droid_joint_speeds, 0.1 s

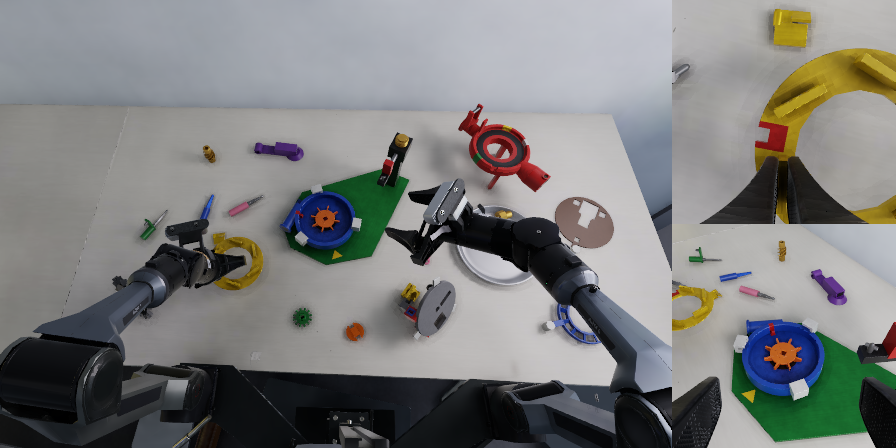R joints 9 80 -44 80 40 -104, 303 -82 233, 43 75 -50, 87 -50 -1, 79. L joints -5 83 -26 11 24 -29, 237 302 65, 28 7 -96, 26 -97 0, 5. Camera -17 24 871, 42 2 -91, 5 -100 0

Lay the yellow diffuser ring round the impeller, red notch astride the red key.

[0.00, 0.00, 0.00, 0.00, 0.00, 0.00, 0.20, -0.41, 0.24, -0.70, 0.08, 0.28, -0.35, 1.00]
